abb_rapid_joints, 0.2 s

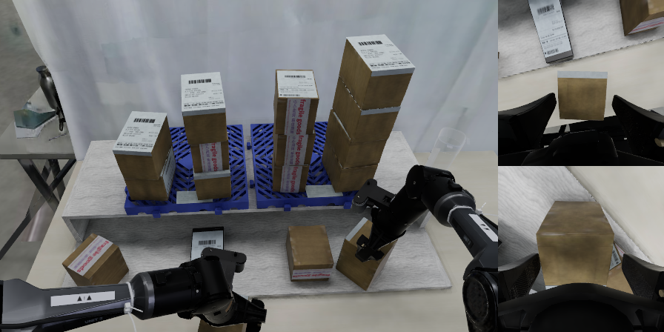R joints -19 89 -63 11 62 -54, 306 -284 153, 12 15 -98, -72 69 2, 99. L joints -67 88 -59 11 58 -59, 154 41 143, 21 -5 -98, -23 -97 0, 98. Camera -131 0 828, 71 -1 -71, -2 -100 0
T_ROB_R: MoveAbsJ [-19.2,89.2,-63.0,10.6,61.9,-54.2], vmax, fine, tool0;
T_ROB_R: g_MoveTo 99.0;
T_ROB_L: MoveAbsJ [-66.8,88.2,-58.5,11.5,58.0,-58.6], vmax, fine, tool0;
T_ROB_L: g_MoveTo 98.4;

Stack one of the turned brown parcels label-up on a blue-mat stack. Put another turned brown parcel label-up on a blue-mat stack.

T_ROB_R: MoveAbsJ [-17.5,92.3,-61.4,7.6,57.6,-50.8], vmax, fine, tool0;
T_ROB_R: g_MoveTo 99.4;
T_ROB_L: MoveAbsJ [-63.9,92.0,-56.5,8.1,54.1,-54.5], vmax, fine, tool0;
T_ROB_L: g_MoveTo 99.8;
